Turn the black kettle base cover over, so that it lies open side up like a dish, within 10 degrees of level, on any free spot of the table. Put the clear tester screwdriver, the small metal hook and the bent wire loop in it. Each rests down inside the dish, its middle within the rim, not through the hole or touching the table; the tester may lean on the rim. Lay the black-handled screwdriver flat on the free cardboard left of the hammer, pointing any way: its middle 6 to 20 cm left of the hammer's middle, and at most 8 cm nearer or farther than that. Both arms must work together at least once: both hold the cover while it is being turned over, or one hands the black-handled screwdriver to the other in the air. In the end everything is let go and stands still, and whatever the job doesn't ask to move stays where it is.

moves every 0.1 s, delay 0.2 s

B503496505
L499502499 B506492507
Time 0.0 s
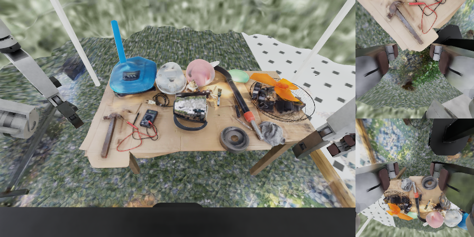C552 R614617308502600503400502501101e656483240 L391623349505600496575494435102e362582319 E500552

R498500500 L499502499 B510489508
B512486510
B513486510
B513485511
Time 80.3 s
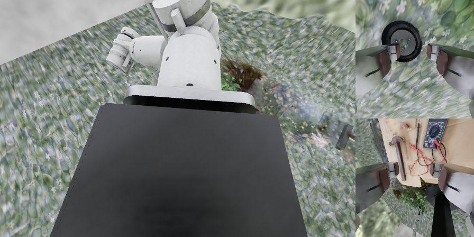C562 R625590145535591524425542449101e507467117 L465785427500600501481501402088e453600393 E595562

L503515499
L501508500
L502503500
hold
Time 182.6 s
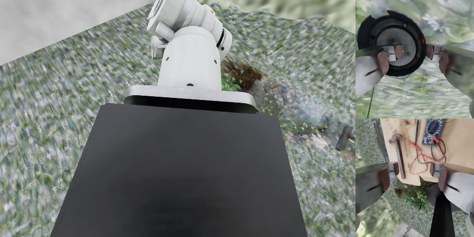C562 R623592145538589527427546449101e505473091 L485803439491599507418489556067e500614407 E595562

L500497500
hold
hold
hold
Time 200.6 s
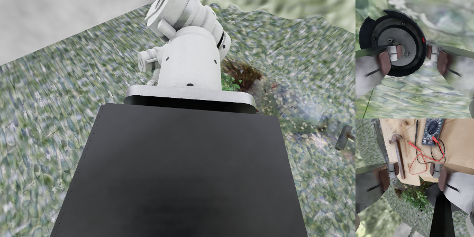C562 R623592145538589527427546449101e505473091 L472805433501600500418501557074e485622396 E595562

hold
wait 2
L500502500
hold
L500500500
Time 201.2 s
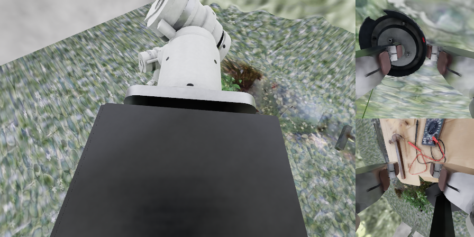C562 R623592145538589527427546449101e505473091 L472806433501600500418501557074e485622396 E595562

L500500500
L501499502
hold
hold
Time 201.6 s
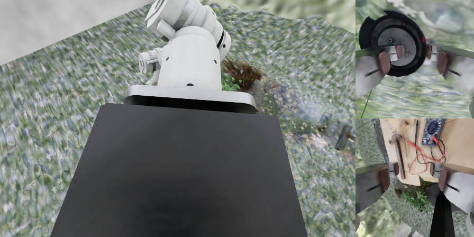C562 R623592145538589527427546449101e505473091 L472805433501600500418501557074e486623395 E595562

hold
hold
L500501500500501500496
hold
L499500500501500500508
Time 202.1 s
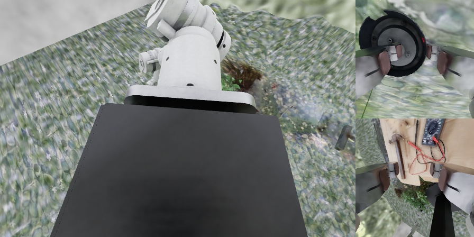C562 R623592145538589527427546449101e505473091 L472805433501600500418501557070e486623395 E595562

hold
L500500499500500500495
hold
L500500499500500500509
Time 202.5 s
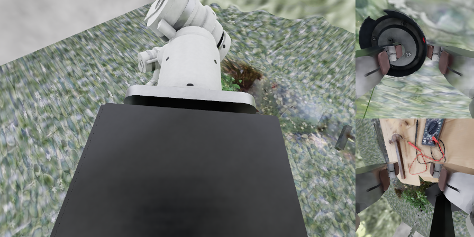C562 R623592145538589527427546449101e505473091 L472806432501600500418501557065e485622396 E595562

hold
L499500500500500500505
L500500499500500500505
L500501499
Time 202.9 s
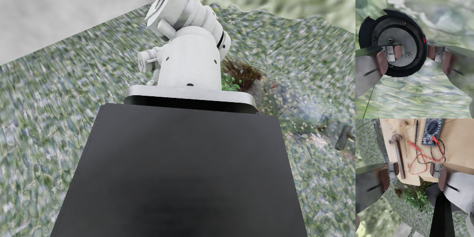C562 R623592145538589527427546449101e505473091 L472806432501600500418501557061e485622396 E595562

L499501500500500500505
L499500500500500500506
L500500500500500500505
hold
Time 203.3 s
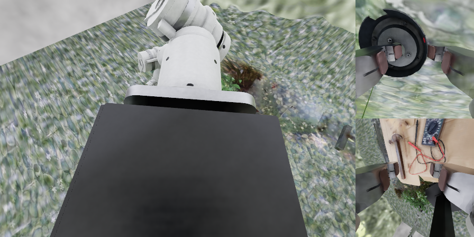C562 R623592145538589527427546449101e505473091 L471805433501600501418500558061e485622396 E595562

hold
hold
hold
hold
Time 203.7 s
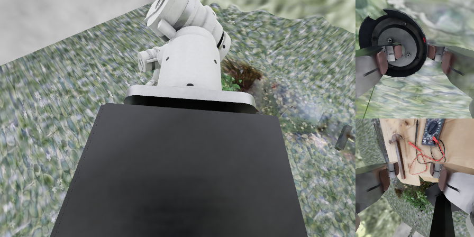C562 R623592145538589527427546449101e505473091 L472805432501600500418501558061e485621396 E595562

hold
L501499500
L500498500
L500498500
L500498500
L500497500
L499498500
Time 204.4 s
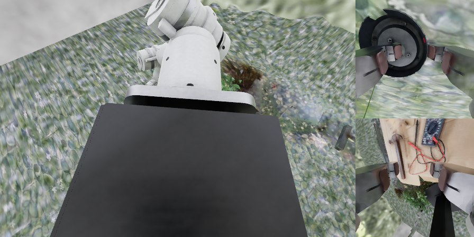C562 R623592145538589527427546449101e505473091 L472805432501600500418501557061e484620397 E595562

hold
hold
hold
L496500497
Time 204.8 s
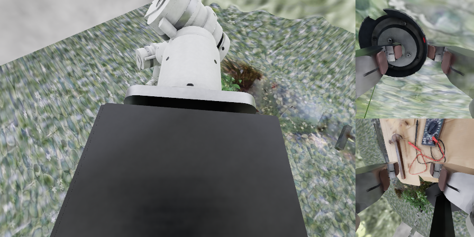C562 R623592145538589527427546449101e505473091 L471804432501600500418501557061e483619398 E595562

L492500493
L485500488
L480500484
L482499486
L488499490
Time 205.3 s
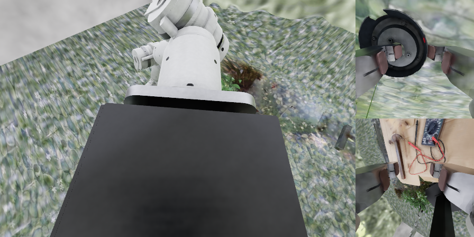C562 R623592145538589527427546449101e505473091 L467804429501600501419500558061e479617398 E595562

L494500495
L498501499
hold
hold
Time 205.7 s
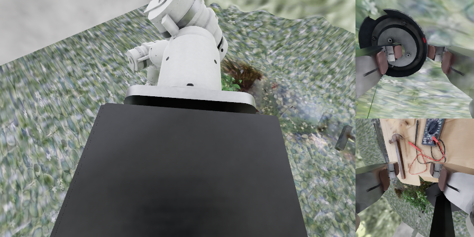C562 R623592145538589527427546449101e505473091 L463803426501600501418500558061e474616396 E595562

hold
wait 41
L496499503501500501500
L491497506501500502500
L483494511503500504500
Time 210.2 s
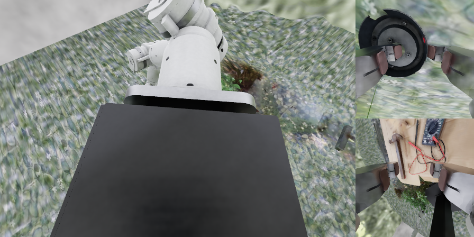C562 R623592145538589527427546449101e505473091 L463803426500600501418500558061e474616396 E595562

L476492517505500506500
L475490518504499506500
L475490518504500507500
L475489519505500507500
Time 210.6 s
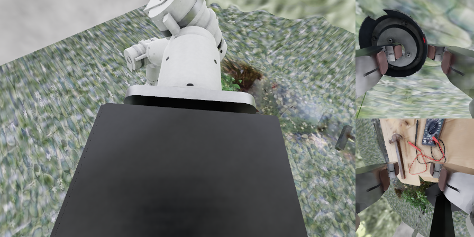C562 R623592145538589527427546449101e505473091 L453800432492600506418490557061e470613397 E595562

L476489517505500506500
L475488517505500506500
L475488517504500506500
L475487517504500507500
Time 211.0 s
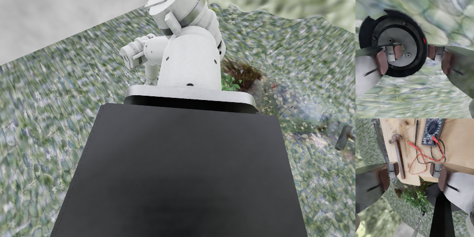C562 R623592145538589527427546449101e505473091 L443796440483598513420479556061e468610398 E595562

L476487517505500507500
L477486518505500506500
L476486517505499506500
L476485516505500506500
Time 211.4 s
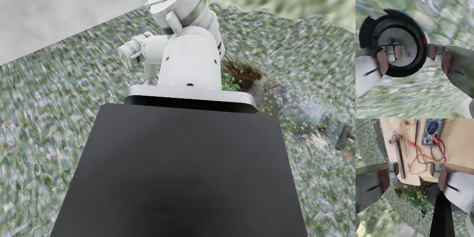C562 R623592145538589527427546449101e505473091 L431789448472594521423465554061e465608398 E595562

L477484516504500506500
L476483516504499507500e500496504
L478482517505500507500
L479482515505500506500
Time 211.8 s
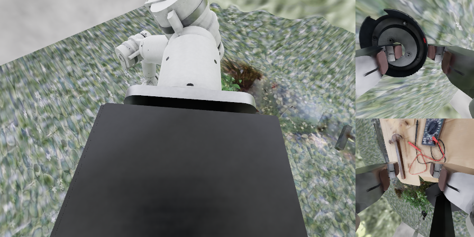C562 R623592145538589527427546449101e505473091 L421783454464590526426456551061e463606397 E595562

L479482516505500506500
L484487511503500505500
L490492507502500503500e503498504
L495496503
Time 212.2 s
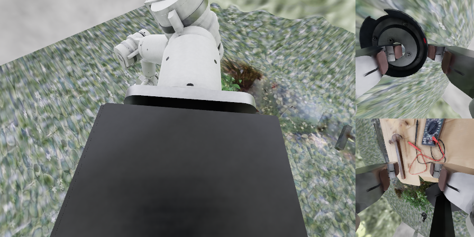C562 R623592145538589527427546449101e505473091 L411775461455583532431444547061e462605398 E595562

hold
hold
hold
hold
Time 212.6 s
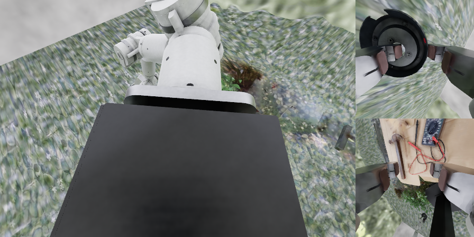C562 R623592145538589527427546449101e505473091 L410774461454582533432443547061e462605398 E595562

L497497503501500501500
L494493505501500502500
L487483510503500504500
L481475515505500507500
L478471516505500508500
L478470517505500508500
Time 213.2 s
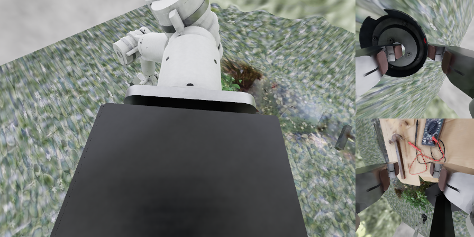C562 R623592145538589527427546449101e505473091 L405768465449578536435438545061e462603399 E595562

L478468517506500508500
L479467517506500508500
L480467516505500508500
L481466515505500508500
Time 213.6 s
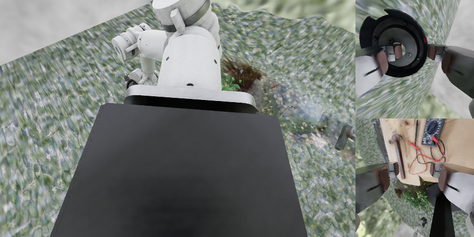C562 R623592145538589527427546449101e505473091 L394753473439567543445425538061e462600401 E595562

L482464514506500508500
L482463514506500508500
L483462514505500508500
L485460514506500508500
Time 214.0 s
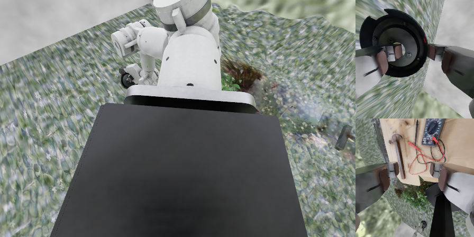C562 R623592145538589527427546449101e505473091 L387739479432556547454417532061e462598403 E595562

L487459513506500508500
L488459512505500508500e507489511
L488457513506500508500e507488511
L489455513506501508500
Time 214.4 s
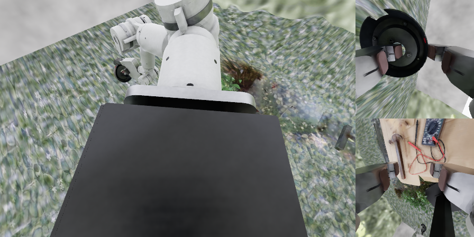C562 R623592145538589527427546449101e505473091 L380721484426543551464410524061e462594405 E595562

L490455511505501508500
L491455510505500508500
L493455510506500508500
L494455509506500508500
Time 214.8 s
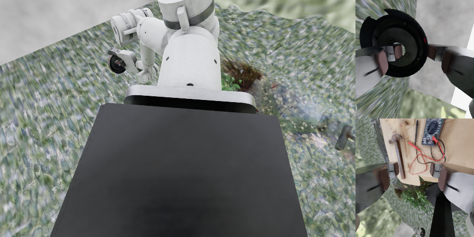C562 R623592145538589527427546449101e505473091 L375698490421527555478404515061e464589409 E595562

L495455508505500508500
L495454508505500508500
L497452507506500508500
L498450507506500508500e509490509
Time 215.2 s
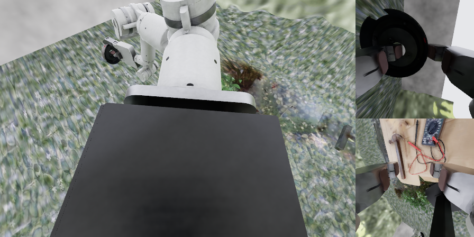C562 R623592145538589527427546449101e505473091 L372681493419514557488401508061e466586411 E595562

L500447507506500509500e511488510
L502442508506500510500
L504439508507500510500
L505435508507500510500
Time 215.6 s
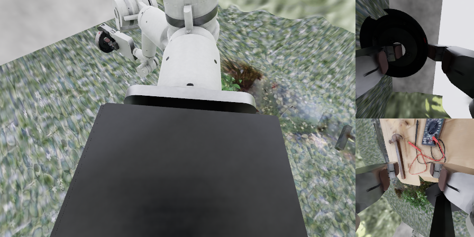C562 R623592145538589527427546449101e505473091 L372654496418495557504400497061e469580415 E595562

L508435507507500510500
L509433506507501510500
L511434504507500510500
L513433503507500511500e512485508
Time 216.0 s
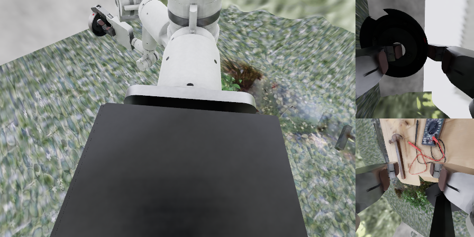C562 R623592145538589527427546449101e505473091 L374629499420479555517402487061e472574418 E595562

L516434502507500511500
L518434501507500511500
L520435500508500511500
L521435499508500511500
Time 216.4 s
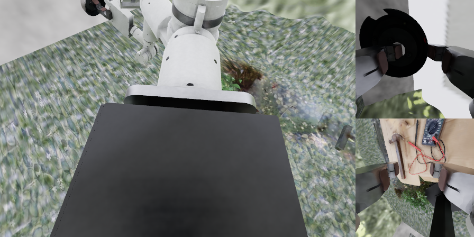C562 R623592145538589527427546449101e505473091 L380600500424460552532408477061e475566421 E595562

L523437497507500510500
L525436496507500511500
L527438495507500511500
L528439494507500511500
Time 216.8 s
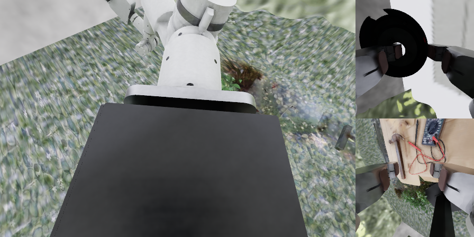C562 R623592145538589527427546449101e505473091 L390571498432443546547418467061e478559422 E595562

L529440493508500511500
L530441492508500511500
L533443491507500511500
L534444490507500511500
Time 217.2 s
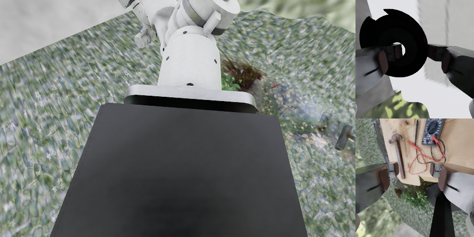C562 R623592145538589527427546449101e505473091 L402545495443427538560431458061e480552422 E595562

L535446489508500511500
L537448488508500511500
L538451487508500511500
L539453486508500511500
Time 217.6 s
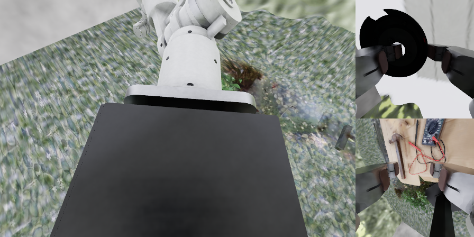C562 R623593145538589527427546449101e505473091 L420518491458414528571450451061e481544422 E595562

L541456485508500511500
L542458485508500511500
L542461485508500511500
L542462484508500511500e501487497
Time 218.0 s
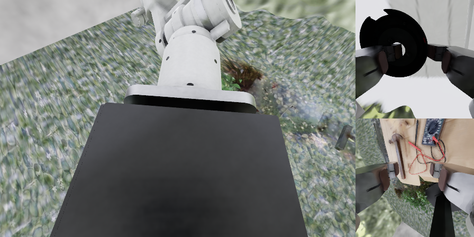C562 R623593145538589527427546449101e505473091 L436501485472406518577466446061e483538421 E595562

L540466485507500510500e501487497
L536468485507500510500
L526478490505500507500
L516487494503500504500
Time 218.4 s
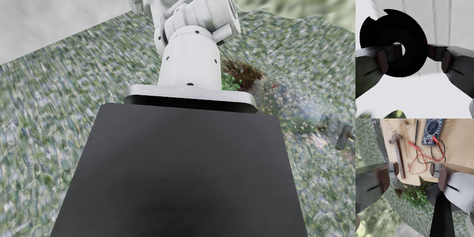C562 R623593145538589527427546449101e505473091 L455483478490401506581488443061e484532420 E595562

L507494497
hold
hold
hold
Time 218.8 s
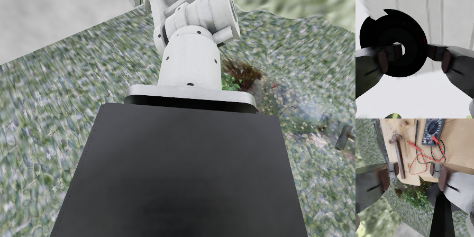C562 R623593145538589527427546449101e505473091 L459479476493400503582492443061e485530420 E595562

L500499500500500500511
L500499500500500500511
L500498500
L500498500
L500498500500500500511
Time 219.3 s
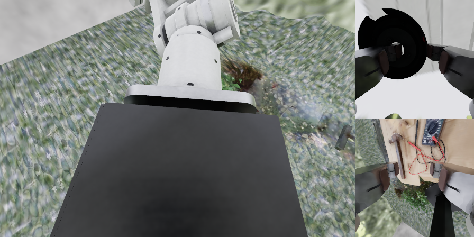C562 R623593145538589527427546449101e505473091 L460479476493400503582493443067e485530420 E595562

L500498500500500500511
L500497500
L500498501
L500498500
